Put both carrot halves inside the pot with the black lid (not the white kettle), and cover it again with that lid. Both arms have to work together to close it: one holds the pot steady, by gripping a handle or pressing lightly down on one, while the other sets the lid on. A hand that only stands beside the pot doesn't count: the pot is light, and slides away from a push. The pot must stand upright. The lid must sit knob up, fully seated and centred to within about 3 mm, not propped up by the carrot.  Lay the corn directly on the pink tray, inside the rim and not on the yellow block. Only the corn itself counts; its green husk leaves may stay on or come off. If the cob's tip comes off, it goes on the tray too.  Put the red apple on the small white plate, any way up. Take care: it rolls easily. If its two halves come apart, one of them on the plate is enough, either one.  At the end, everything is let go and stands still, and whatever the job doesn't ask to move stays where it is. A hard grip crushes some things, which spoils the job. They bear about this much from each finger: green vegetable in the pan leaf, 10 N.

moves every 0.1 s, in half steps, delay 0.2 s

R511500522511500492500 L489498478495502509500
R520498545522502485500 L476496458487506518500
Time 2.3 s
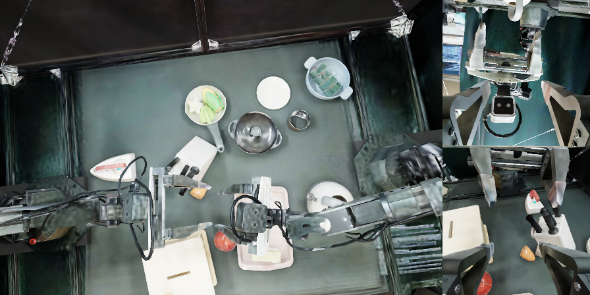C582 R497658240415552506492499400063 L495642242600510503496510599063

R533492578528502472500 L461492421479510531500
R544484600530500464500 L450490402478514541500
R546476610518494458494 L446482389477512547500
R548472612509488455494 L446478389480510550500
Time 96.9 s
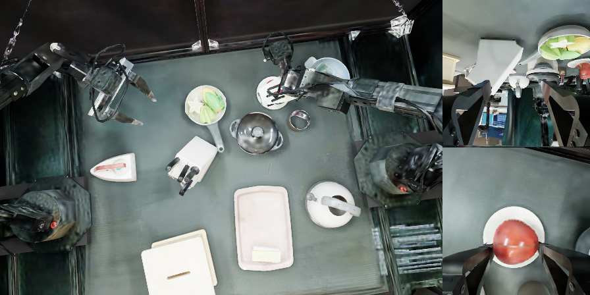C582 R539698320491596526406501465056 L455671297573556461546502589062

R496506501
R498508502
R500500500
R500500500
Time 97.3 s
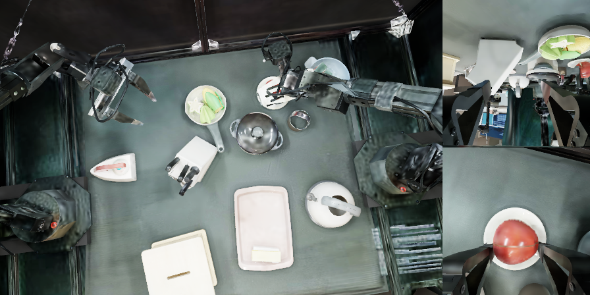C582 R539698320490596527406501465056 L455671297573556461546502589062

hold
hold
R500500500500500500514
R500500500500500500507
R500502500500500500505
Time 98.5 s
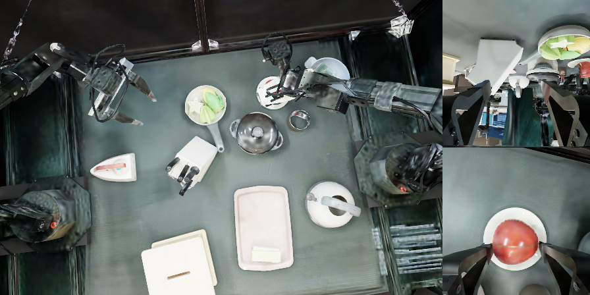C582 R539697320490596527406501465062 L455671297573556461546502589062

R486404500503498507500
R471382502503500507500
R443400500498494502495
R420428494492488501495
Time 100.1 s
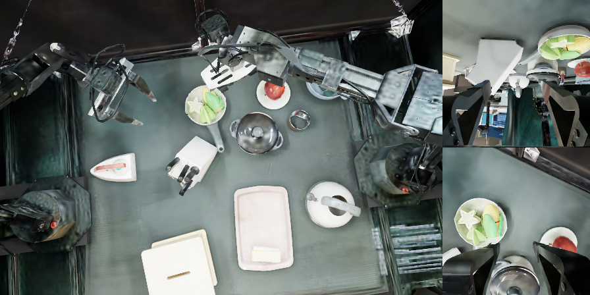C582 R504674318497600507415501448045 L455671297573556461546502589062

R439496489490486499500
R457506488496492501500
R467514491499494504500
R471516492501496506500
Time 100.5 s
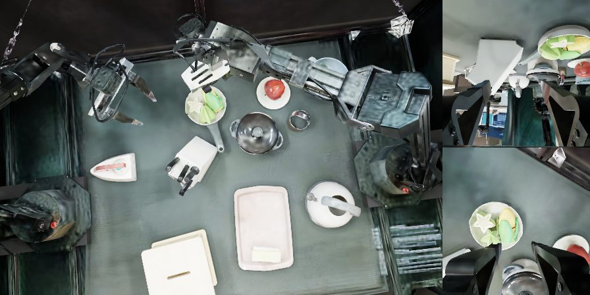C582 R495678318500600500418500443041 L455671297573556461546502589062

R475508490501496506500
R481502493503496507500
R485500492501498506500
R489502492
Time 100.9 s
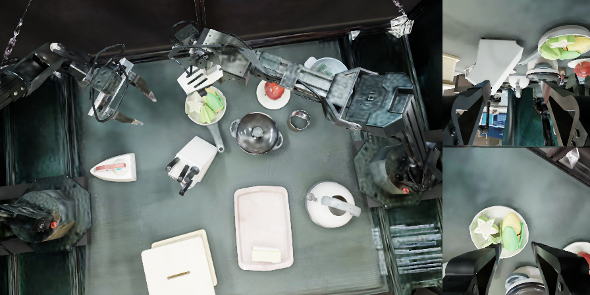C582 R493683318500600501418500442041 L455671297573556461546502589062

R493506493
R493506491
R495504493
R493504491
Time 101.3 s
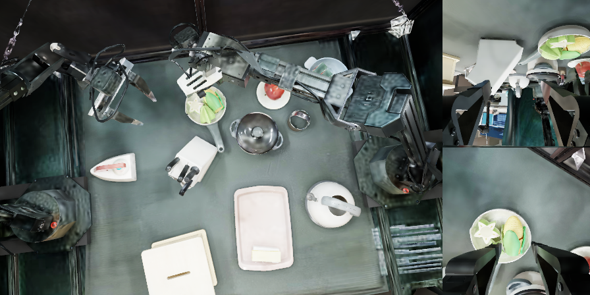C582 R492686318498600501418499442041 L455671297573556461546502589062

R495500493
R495494493
R493490491
R493488491
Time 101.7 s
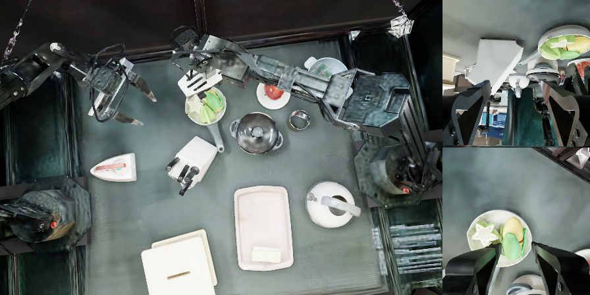C582 R492688318498600501418499442041 L455671297573556461546502589062

R493486491
R493486491
R493486491
R493486491
R493488491
R493486491
R493486491
R493488491
R493486491
R495486493
R495486495
R498488500
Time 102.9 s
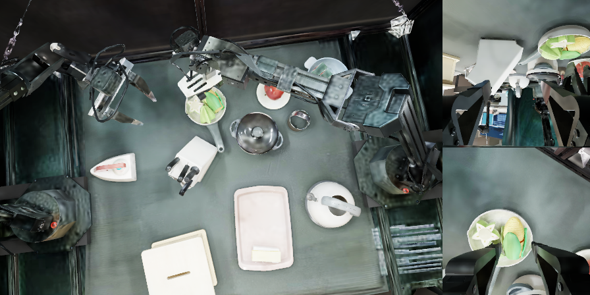C582 R492688317498600500419499442041 L455671297573556461546502589062

R498488500
R498488500
R498488502
R498488500
R498488500
R498488500
R498488500
R498488500
R498488500
R498488500
R496492499
R496500497500498500500
R498500500
R498506500
R498512500
R496514499
R498518500501500496500
R500520500
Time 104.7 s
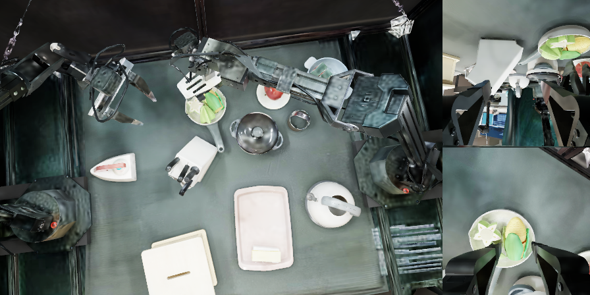C582 R491689317498600501419499442041 L455671297573556461546502589062

R498512500
R496508501500500500500
R496512499
R495508503
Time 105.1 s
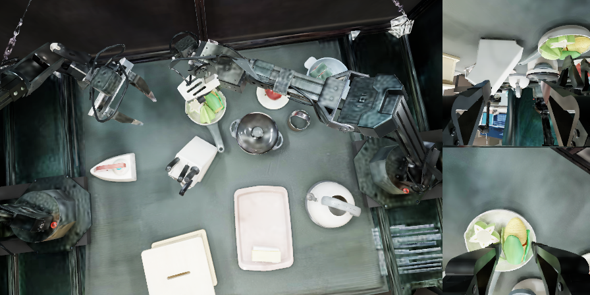C582 R492692316500600500419500442041 L455671297573556461546502589062

R498506502
R500508502498500498500
R502510502
R500506502
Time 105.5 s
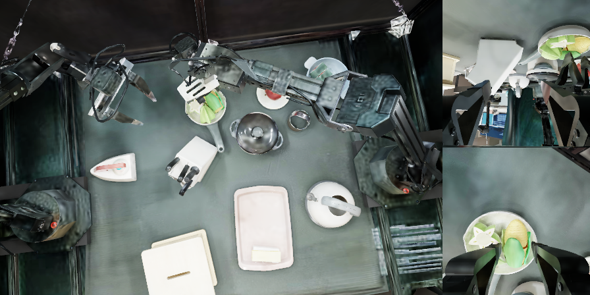C582 R492693316500600500419500442041 L455671297573556461546502589062

R495500505
R495500503
R495502505
R493502505
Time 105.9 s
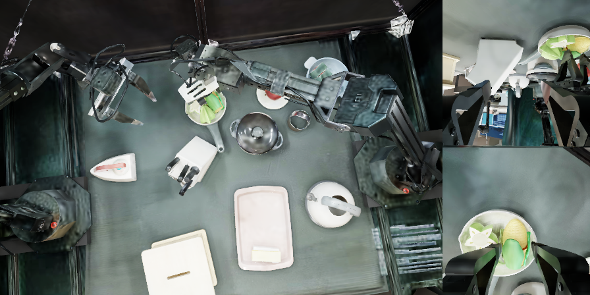C582 R492695316502600499419501442041 L455671297573556461546502589062

R495504503
R496504501
R497504504
R500506502
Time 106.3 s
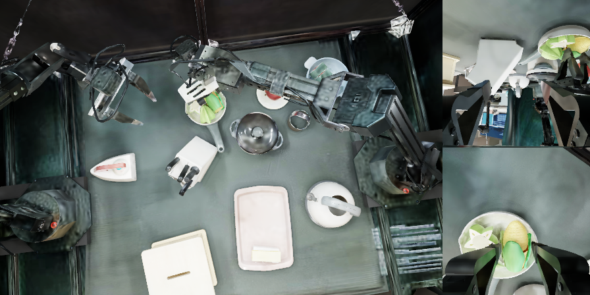C582 R492696316501600499419500442041 L455671297573556461546502589062

R500508502
R502508502500500498500
R502510502
R500508500
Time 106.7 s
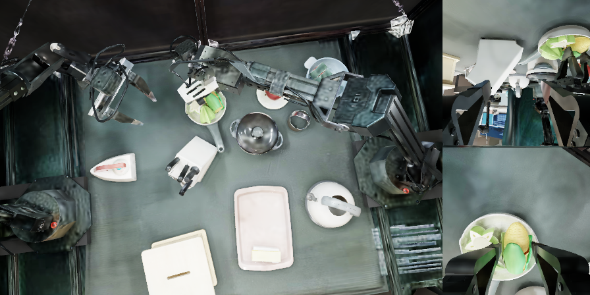C582 R491697316501600500419500442041 L455671297573556461546502589062

R500508500
R500510500498500498500
R500500500500500500500
hold
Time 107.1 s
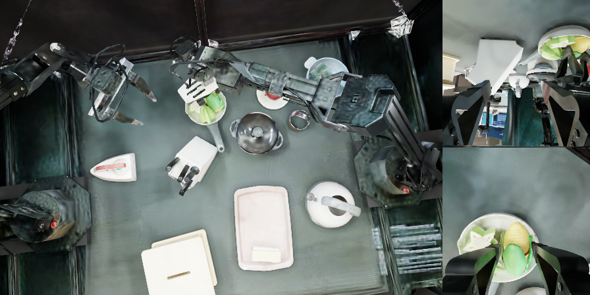C582 R491697316501600500419501442041 L455671297573556461546502589062

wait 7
R500500498500500500495
R500500500500500500495
hold
hold
hold
